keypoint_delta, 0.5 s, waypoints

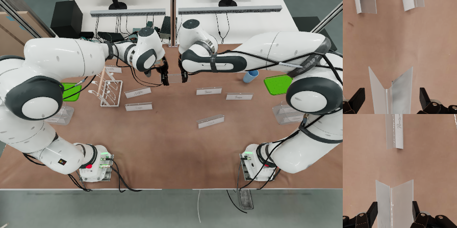R 70 725 526, 0 100 -1, 6 -1 -100, 60. L -33 736 520, 21 98 2, -6 0 100, 89. Camera 936, -1 94 35, 100 1 0

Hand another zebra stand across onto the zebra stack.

R501498500502500461498501539 L500500499500501496500500505
